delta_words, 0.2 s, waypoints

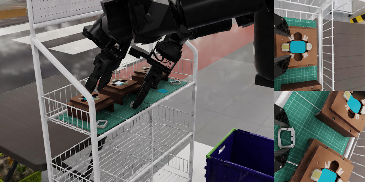R -6 578 1286, -49 87 8, 15 0 99, 50. L -154 488 1206, -38 88 28, 61 1 80, 43. Camera 624, 0 38 93, 100 0 0

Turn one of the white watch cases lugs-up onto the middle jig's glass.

R up 9 away 1 tipaway 0 close 15 L near 1 tipaway 4 open 5
